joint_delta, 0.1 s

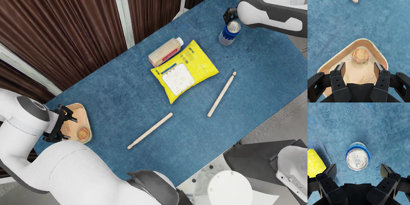R joints 1 18 -12 -116 5 133 -38, 586 -369 158, 0 0 -100, -36 -93 0, 85. L joints 8 45 10 -77 -14 100 123, 621 402 98, -32 -21 -92, -56 83 0, 56. Camera 362 194 1007, 17 -12 -98, -57 -82 0

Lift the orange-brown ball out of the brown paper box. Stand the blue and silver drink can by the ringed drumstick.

R499521503507506513499500 L497498499472499526502500
